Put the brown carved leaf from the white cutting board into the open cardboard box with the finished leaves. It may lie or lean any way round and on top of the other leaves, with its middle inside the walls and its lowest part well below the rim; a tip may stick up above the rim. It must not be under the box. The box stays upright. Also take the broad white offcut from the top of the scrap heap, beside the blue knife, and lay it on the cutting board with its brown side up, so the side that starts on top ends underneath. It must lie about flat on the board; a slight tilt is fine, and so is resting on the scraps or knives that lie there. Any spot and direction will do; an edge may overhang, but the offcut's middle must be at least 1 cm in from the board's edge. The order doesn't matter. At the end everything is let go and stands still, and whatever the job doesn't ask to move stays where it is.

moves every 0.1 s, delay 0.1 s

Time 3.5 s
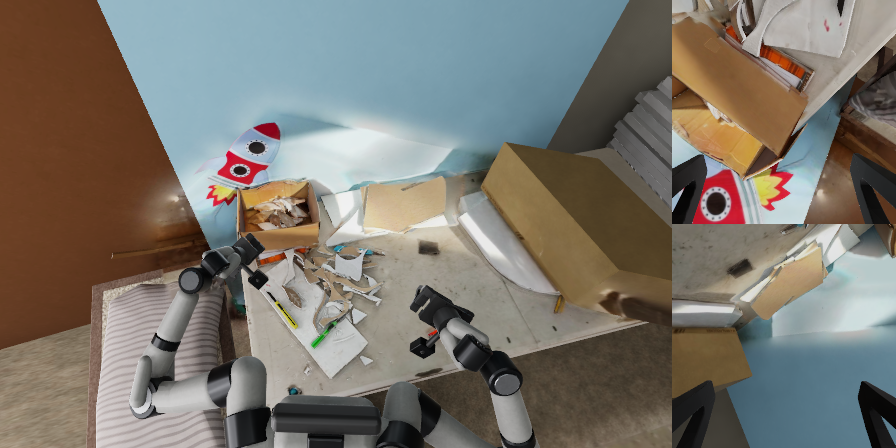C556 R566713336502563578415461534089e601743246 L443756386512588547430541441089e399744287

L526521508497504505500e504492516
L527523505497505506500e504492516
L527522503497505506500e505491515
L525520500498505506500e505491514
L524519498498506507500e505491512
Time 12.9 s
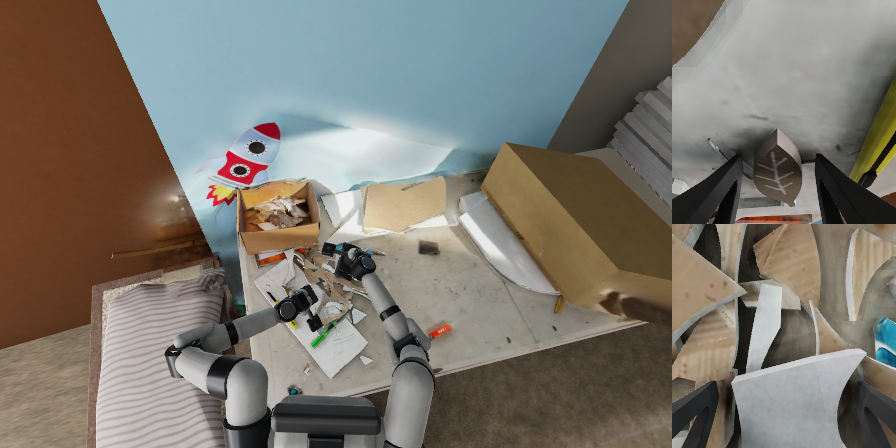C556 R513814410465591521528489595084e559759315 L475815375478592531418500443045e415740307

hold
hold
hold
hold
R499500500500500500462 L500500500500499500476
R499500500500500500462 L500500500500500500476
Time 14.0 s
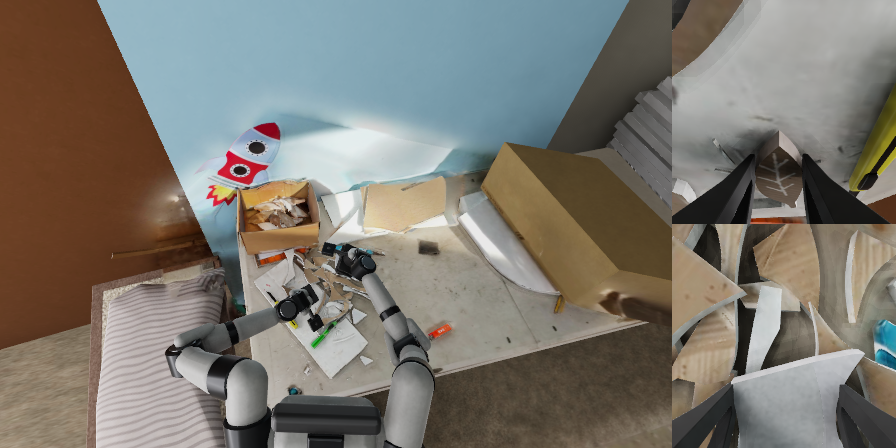C556 R513814410465591521528489595059e559759315 L475815375479593530418500442028e415740307

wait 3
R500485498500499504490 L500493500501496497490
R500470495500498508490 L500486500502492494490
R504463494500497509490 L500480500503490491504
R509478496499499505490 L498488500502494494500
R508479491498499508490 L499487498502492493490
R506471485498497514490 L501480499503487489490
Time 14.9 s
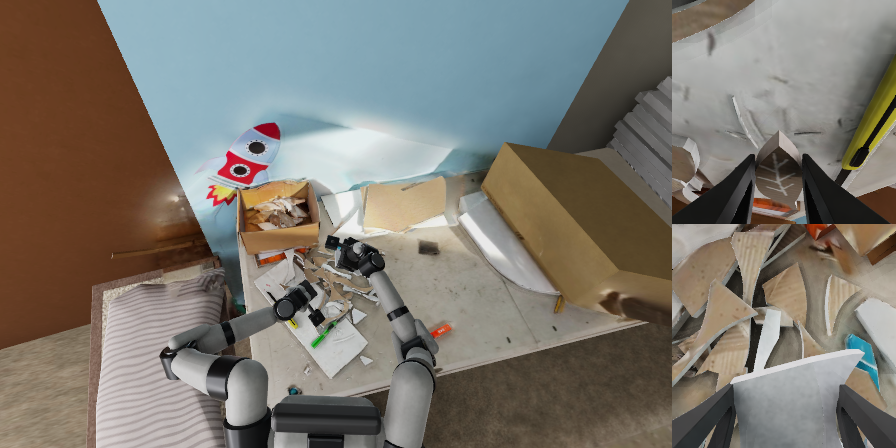C556 R512800409452585521525490596059e564759313 L475809375483594531426509434028e412738306

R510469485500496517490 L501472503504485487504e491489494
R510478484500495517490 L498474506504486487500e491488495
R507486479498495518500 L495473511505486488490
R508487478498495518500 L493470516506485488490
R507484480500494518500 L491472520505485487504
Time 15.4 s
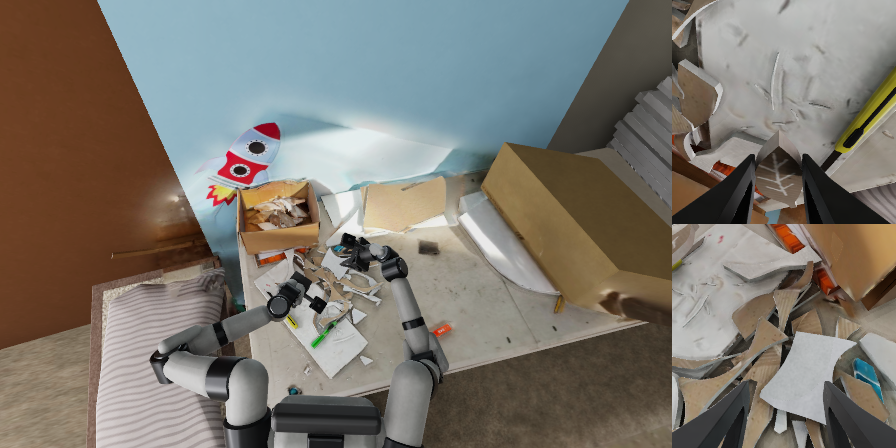C556 R515786402427566519521496598046e570765305 L475796378495594533449527418028e409736303

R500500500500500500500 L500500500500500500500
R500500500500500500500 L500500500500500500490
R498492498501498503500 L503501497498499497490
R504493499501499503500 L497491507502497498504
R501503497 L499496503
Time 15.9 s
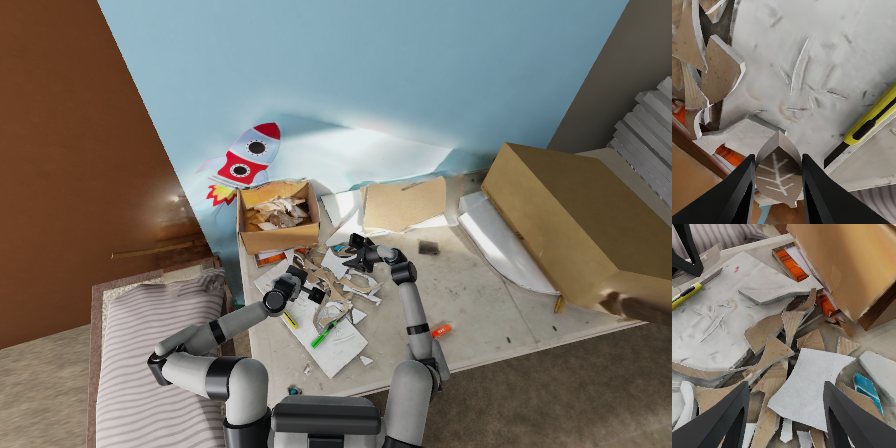C556 R516781400420557519520496598046e570768302 L474793380500594534457530415028e408735303

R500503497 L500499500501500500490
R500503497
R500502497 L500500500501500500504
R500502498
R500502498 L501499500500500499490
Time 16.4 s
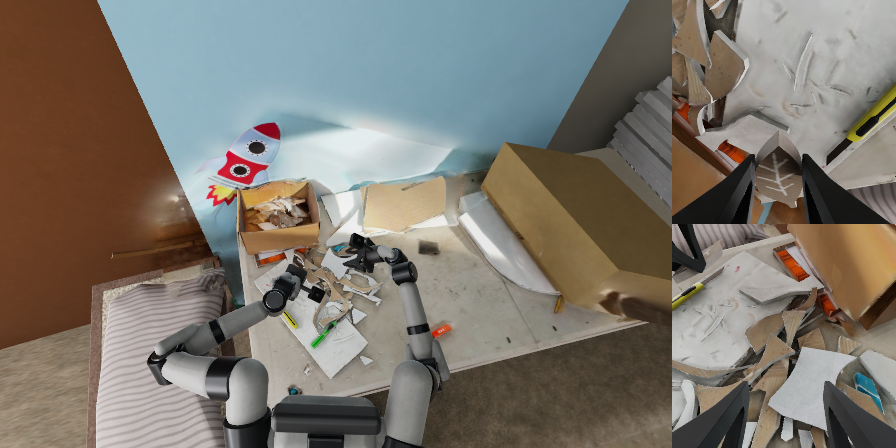C556 R516781400420557518520496598046e570768302 L473793381499594535457531415028e408735303

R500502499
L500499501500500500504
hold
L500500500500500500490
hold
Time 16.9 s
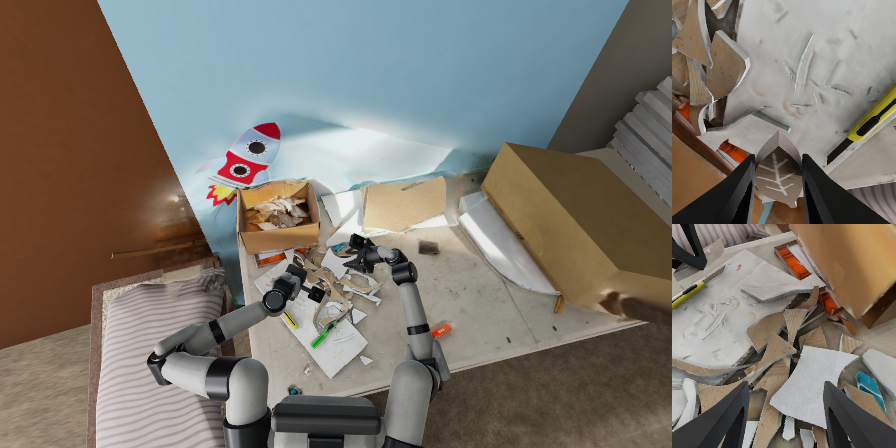C556 R516782400420557518519497598046e570768302 L474792381499594535457531415028e408735303

R495509507499506495526 L500500500500500500504
R490519513497512489526
R486521517497515487515 L500500500500500500490
R486515521498515488500
R487515522498515488500 L500500500500500500504
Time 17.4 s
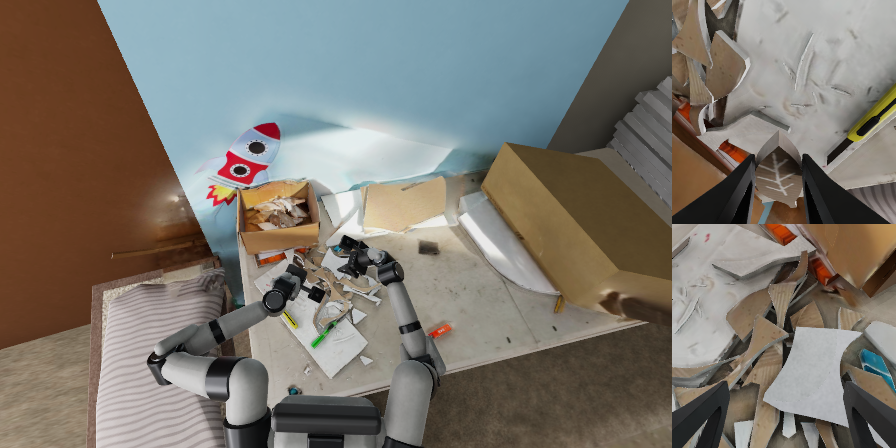C556 R513792403433570525533498594071e567767305 L474792381499594535457531415028e408735303

R487516521498515488500
R487516518498514489500 L500500500500500500490
R487513515499512491500
R490509512499509493500 L500500500500500500504
R492507509500507494500
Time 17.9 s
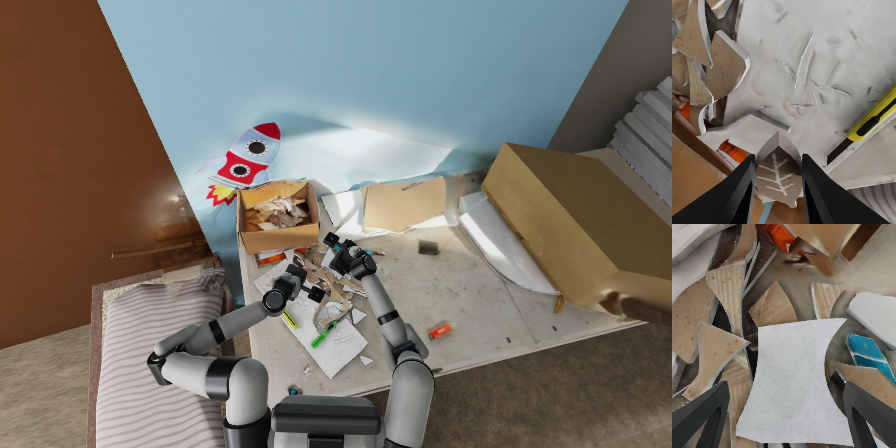C556 R509802410453582532551495586071e557764312 L474792381499594535457531415028e408735303

R495506508500507495500 L500500500500500500490
R494505506500506497500
R495504505500504497500 L500500500500500500504
R496502505500504497500
R496502505500504497500 L500500500500500500490
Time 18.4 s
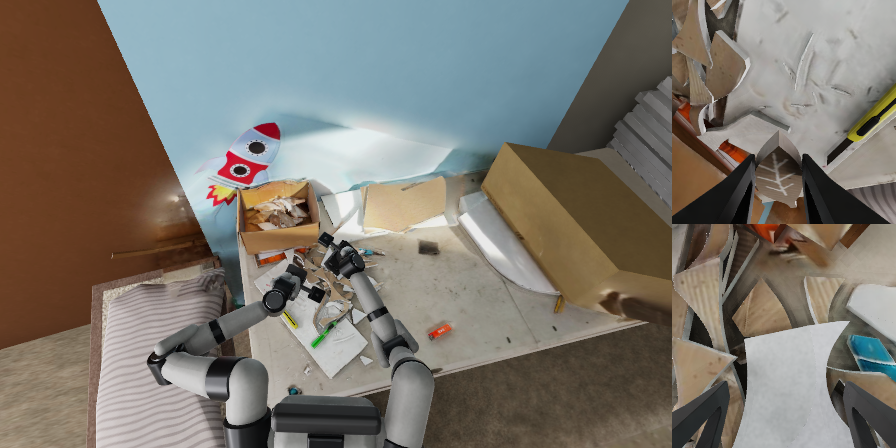C556 R506808413464587534559493581071e550762315 L474792381499594535457531415028e408735303

R496501505501504498500
R496502504501504498500 L500500500500500500504
R497501503500503498500
R498499502 L500500500500500500490
R499496503
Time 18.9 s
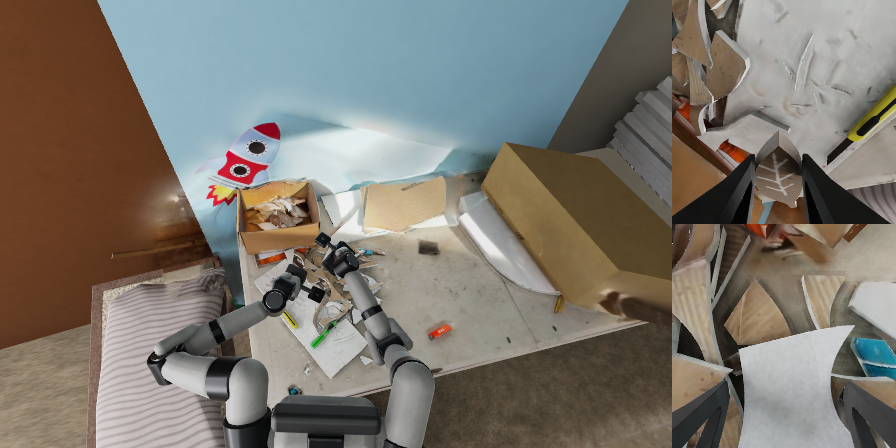C556 R505810414468588534561492578071e547761316 L474792381499594535457531415028e408735303

R499495503 L500500500500500500504
R499496502
R500497502 L500500500500500500490
R500498501
R500498501 L500500500500500500504
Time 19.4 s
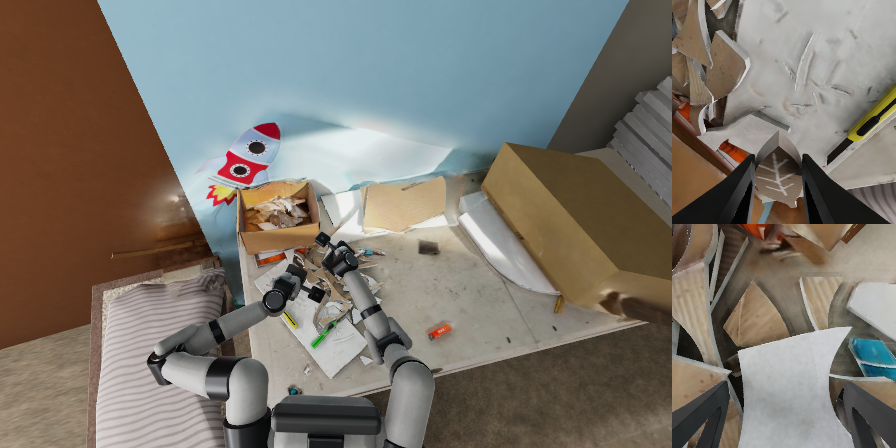C556 R505810414469588535562491578071e546761317 L474792381499594535457531415028e408735303

hold
L500500500500500500490
R503501500503500502500
R505502499505500505500 L500500500500500500504
R505505497505500505500
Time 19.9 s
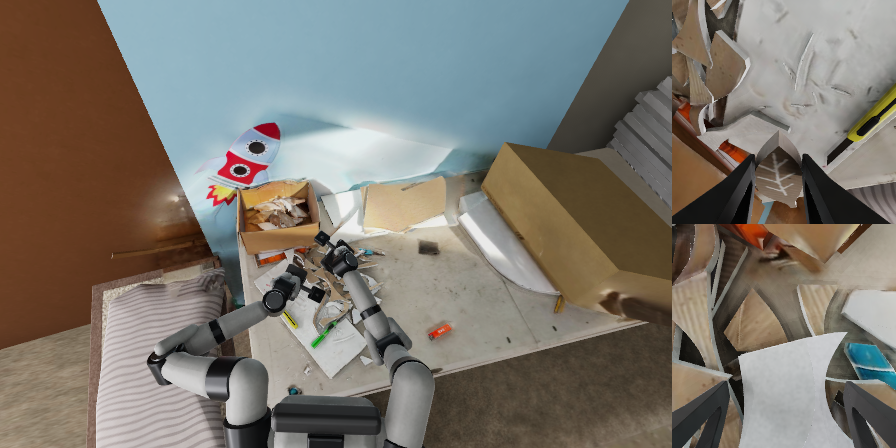C556 R504807415467587538562489578071e547762316 L474792381499594535457531415028e408735303

R508513497 L500500500500500500490
R503513497
R500508500 L500500500500500500504
R501505501
R501505500
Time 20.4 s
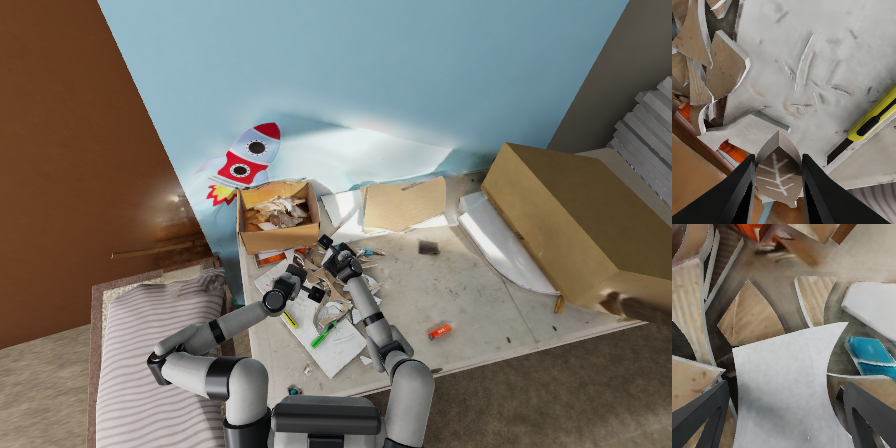C556 R506811414466585541563488577071e548766313 L474792381499594535457531415028e408735303

R499504500 L500500500500500500490
R501504502
R502503504 L500500500500500500504
R502501504
R501499504 L500500500500500500490
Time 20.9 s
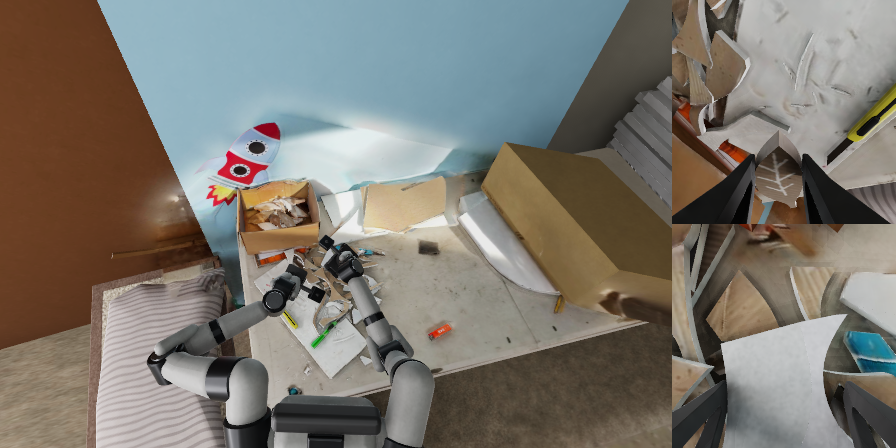C556 R508813415466585540563489577071e548766313 L474792381499594535457531415028e408735303

R501497505
R497498503 L500500500500500500504
R493499501
R491500499 L500500500500500500490
R493500502
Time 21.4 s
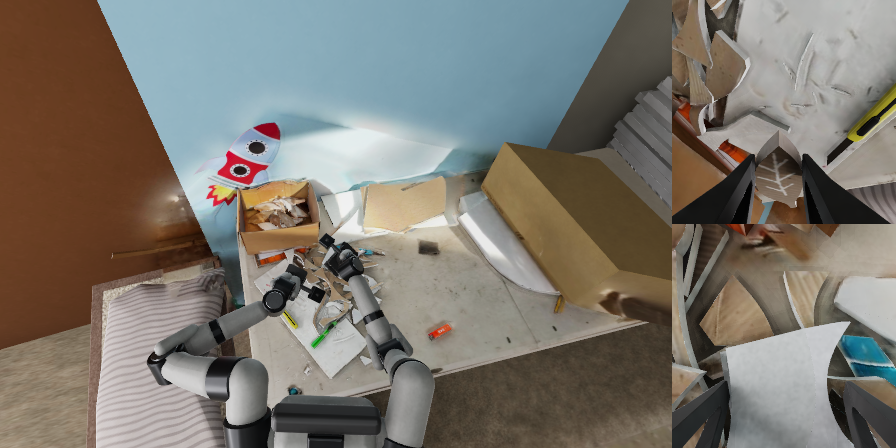C556 R507813416466585541563489577071e547765314 L474792381499594535457531415028e408735303

R493501504 L500500500500500500504
R492501505
R494498504 L500500500500500500490
R497498504
R497499504 L500500500500500500504
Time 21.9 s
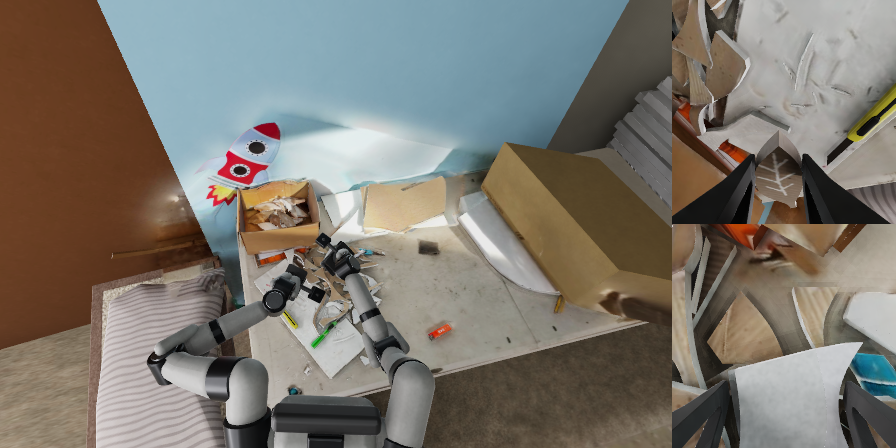C556 R504813417465585540563489577071e545764315 L474792381499594535457531415028e408735303

R498500503
R499499502
R500499502 L500500500500500500490
R500499502
L500500500500500500504
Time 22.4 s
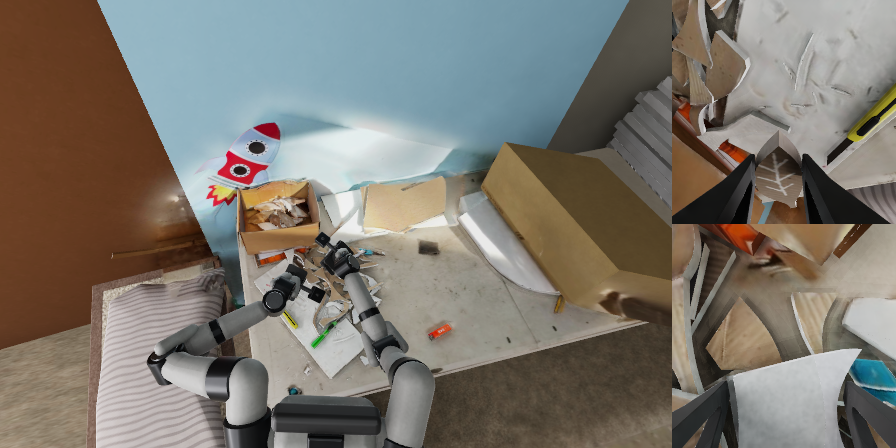C556 R504813418465585540563489577071e544763316 L474792381499594535457531415028e408735303

hold
L500500500500500500490
R500501500 L495491510502494495490
R501502500 L489482520504488490504
R501502499500500500476 L485475526505485488500
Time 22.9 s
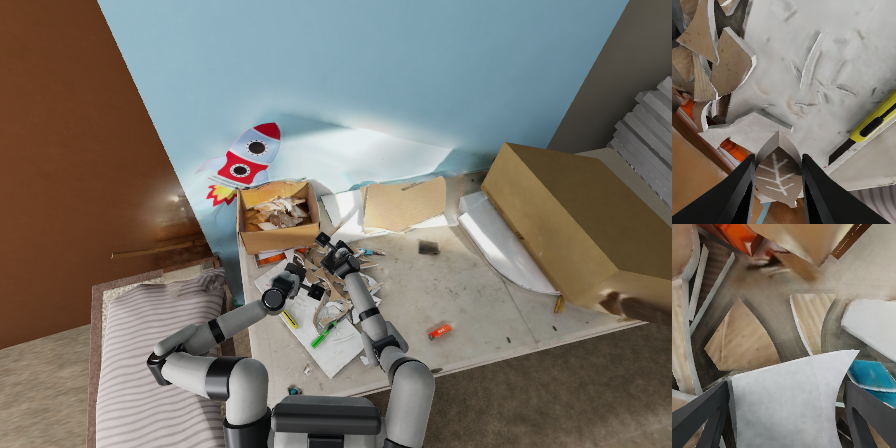C556 R504813418465584541563489577071e544763316 L472790383502593536464535414028e408735303

R501502499500500500476 L488477523503485488490
R500501499500500500486 L495490512501491492490
R501501499500500500488 L496489513502492492504
R501501499500500500488 L492485518502488489500
R500501499500500500488 L491486517502490493490
